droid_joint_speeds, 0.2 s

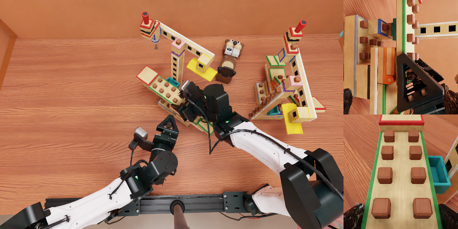R joints 27 91 44 15 -20 -14, 360 -3 131, 56 66 -51, 77 -63 3, 63. L joints -60 67 20 21 -44 -101, 253 42 151, 92 -22 -31, 27 -20 94, 90. Camera 60 34 796, 34 -1 -94, -3 -100 0

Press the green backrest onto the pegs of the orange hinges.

[0.02, 0.00, -0.02, 0.04, 0.03, -0.05, 0.77, 0.00, 0.00, 0.00, 0.00, 0.00, 0.00, 0.06]
